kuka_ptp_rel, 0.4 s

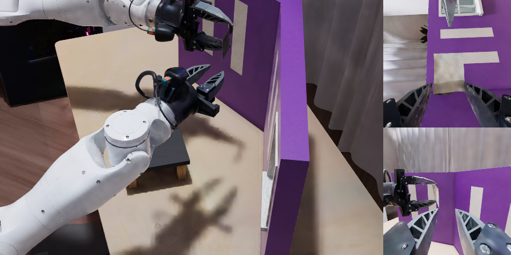R joints -84 -79 86 -112 13 26 25, 543 -76 296, 82 57 0, 57 -82 0, 30. L joints 48 -55 -47 -81 38 -22 -5, 617 33 306, 64 -77 0, 1 1 -100, 54. Camera 196 -908 1033, 24 67 -70, 94 -34 1

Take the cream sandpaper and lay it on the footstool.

R: PTP_REL {A1 1.94, A2 0.88, A3 -0.98, A4 1.84, A5 0.84, A6 -0.14, A7 2.48}
R: GRIP(30.5)
L: PTP_REL {A1 -1.57, A2 -1.24, A3 1.15, A4 3.68, A5 0.34, A6 -5.54, A7 1.87}
L: GRIP(47.8)
